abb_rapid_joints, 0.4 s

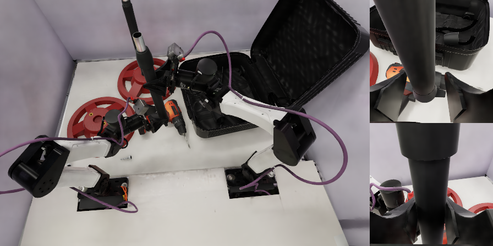R joints 41 81 59 35 -38 8, 257 64 361, 17 97 17, 98 -17 0, 36. L joints -35 74 16 56 27 1, 248 44 164, 48 -88 -2, -88 -48 0, 59. Camera -200 -33 870, 49 -2 -87, -7 -100 -2
T_ROB_R: MoveAbsJ [40.6,80.9,59.2,34.7,-38.2,8.5], vmax, fine, tool0;
T_ROB_R: g_MoveTo 36.0;
T_ROB_L: MoveAbsJ [-35.1,73.6,16.3,56.1,26.5,0.9], vmax, fine, tool0;
T_ROB_L: g_MoveTo 58.6;

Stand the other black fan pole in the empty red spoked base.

T_ROB_R: g_MoveTo 0.0;
T_ROB_L: MoveAbsJ [-36.9,78.5,19.2,60.5,22.6,-0.3], vmax, fine, tool0;
T_ROB_L: g_MoveTo 57.6;
